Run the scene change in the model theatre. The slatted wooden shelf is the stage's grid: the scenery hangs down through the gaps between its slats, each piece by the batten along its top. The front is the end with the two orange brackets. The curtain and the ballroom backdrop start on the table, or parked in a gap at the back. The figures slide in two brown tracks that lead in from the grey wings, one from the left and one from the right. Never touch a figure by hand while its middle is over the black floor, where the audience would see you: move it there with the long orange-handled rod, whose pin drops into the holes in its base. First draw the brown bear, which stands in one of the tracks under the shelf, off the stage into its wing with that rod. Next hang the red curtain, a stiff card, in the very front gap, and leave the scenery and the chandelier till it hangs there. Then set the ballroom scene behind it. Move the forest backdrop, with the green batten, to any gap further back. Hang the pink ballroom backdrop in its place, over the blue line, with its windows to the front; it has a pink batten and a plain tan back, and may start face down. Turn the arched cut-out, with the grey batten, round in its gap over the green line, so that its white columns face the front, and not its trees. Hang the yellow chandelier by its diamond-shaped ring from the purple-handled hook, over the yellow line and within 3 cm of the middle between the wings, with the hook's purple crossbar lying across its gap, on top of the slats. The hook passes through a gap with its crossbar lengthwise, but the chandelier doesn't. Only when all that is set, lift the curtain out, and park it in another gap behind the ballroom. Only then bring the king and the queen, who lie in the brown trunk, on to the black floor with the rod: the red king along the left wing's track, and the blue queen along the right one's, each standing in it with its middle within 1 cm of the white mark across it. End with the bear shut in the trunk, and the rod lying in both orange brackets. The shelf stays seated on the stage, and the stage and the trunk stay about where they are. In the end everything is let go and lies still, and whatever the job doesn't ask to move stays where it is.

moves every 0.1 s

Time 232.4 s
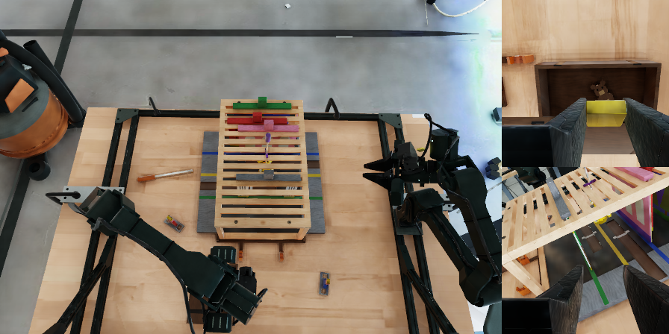C566 R576710341410537523535531589030 L486731268513599498496499400026

L507507499
L509509500
L506508500
L506508499500500499500
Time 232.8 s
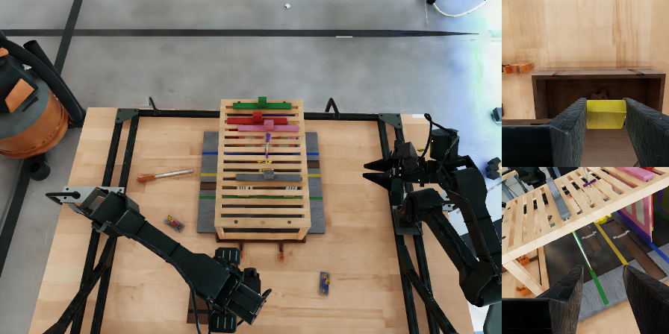C566 R576710341410537523535531589030 L488734268514599498496499400026

L508510500
L506508500
L505509500500500499500
L506511499
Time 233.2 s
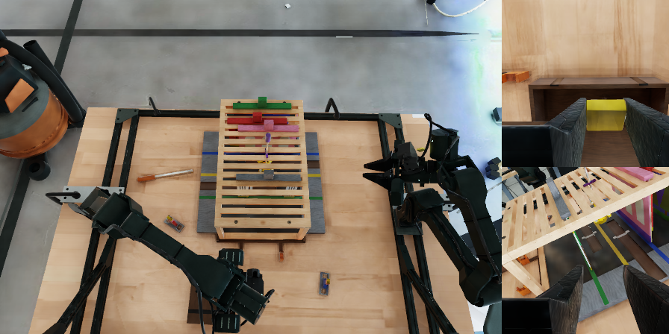C566 R576710341410537523535531589030 L491737267515599498496499400026

L505509500
L504509500500500499500
L505511499
L503510500
